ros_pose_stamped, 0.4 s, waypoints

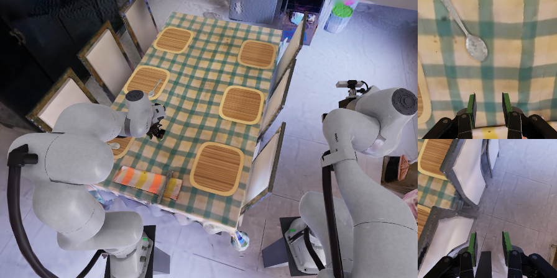R 347 -441 389, 48 0 -88, -1 -100 0, 39. L 482 291 107, 6 -2 -100, -37 -93 0, 40. Camera -157 43 1134, 51 -2 -86, -5 -100 -1
right_pose: {position: {x: 0.3469, y: -0.4405, z: 0.3887}, orientation: {x: 0.969, y: -0.002, z: 0.249, w: 0.002}}
right_gripper: {position: 0.0390}
left_pose: {position: {x: 0.4815, y: 0.2913, z: 0.1066}, orientation: {x: 0.982, y: -0.187, z: 0.031, w: 0.006}}
left_gripper: {position: 0.0402}

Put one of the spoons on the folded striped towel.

right_pose: {position: {x: 0.3469, y: -0.4405, z: 0.3886}, orientation: {x: 0.968, y: -0.002, z: 0.249, w: 0.002}}
right_gripper: {position: 0.0396}
left_pose: {position: {x: 0.6604, y: 0.3167, z: 0.0905}, orientation: {x: 0.967, y: -0.198, z: 0.159, w: 0.030}}
left_gripper: {position: 0.0398}
